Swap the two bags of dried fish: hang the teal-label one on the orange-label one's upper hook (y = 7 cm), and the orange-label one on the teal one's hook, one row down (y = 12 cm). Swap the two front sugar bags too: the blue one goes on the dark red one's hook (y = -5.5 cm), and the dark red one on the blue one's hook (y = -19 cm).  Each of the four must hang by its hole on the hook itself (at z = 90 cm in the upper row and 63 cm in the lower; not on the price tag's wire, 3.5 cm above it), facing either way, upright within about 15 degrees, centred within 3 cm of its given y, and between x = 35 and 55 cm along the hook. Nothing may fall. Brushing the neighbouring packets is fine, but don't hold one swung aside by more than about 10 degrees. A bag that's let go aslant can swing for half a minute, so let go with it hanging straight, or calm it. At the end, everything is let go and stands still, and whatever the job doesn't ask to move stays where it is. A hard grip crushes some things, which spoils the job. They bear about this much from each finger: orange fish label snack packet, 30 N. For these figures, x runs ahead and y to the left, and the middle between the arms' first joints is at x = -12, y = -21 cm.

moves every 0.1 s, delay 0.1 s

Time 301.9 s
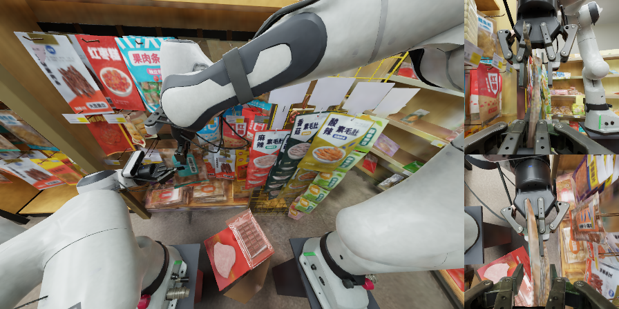C544 R456594339482598501499499600039e575497291 L453604339597478509510503401009e368559228

R510441499
R513428498
R528432492 L492499511497496500492
R543441487501497501500 L484498524494492500492
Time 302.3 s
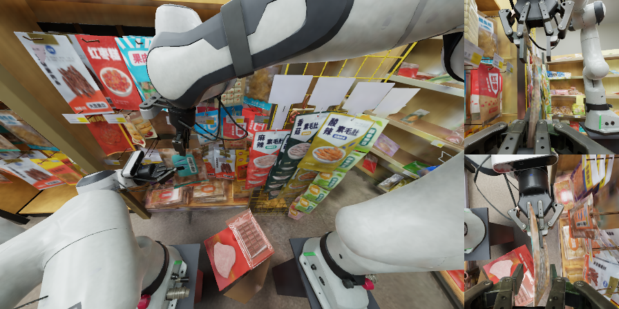C544 R459578339482598499500501600039e575496280 L452604339597478510511502401009e368559228

R555449486502496501500 L478496536493488500492
R562453486504496502500 L476494541492487500492
R562457483503496502500 L479491543493488499492
R561460481502496503500 L482488545493489499492
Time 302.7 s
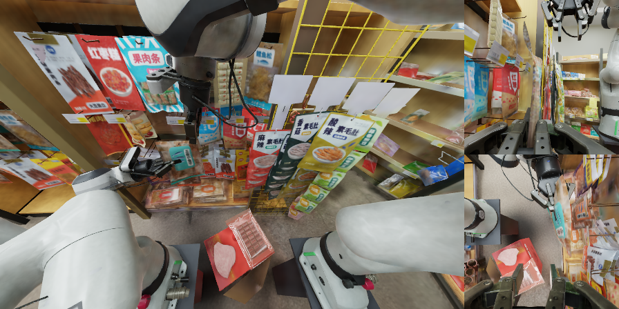C544 R475563335483599499497500600039e577496259 L445602351595480524524494403009e368558228

R560462480501495503500 L486486546494490498492
R558463480500495504500 L489485547495492498492e491519513
R557463480499495505500 L492486546497494497492e488523518
R555463479499495505500 L494486545499496496492
